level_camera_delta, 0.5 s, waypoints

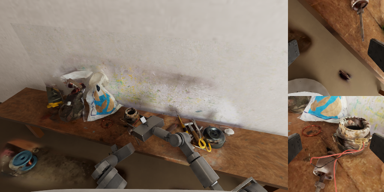R -53 690 560, -63 38 67, 73 2 68, 94. L -112 716 364, 8 80 59, 84 -38 40, 94. Base. Camera 809, 0 65 76, 100 0 0

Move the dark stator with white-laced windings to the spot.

R500500500 L500500500 B524491509
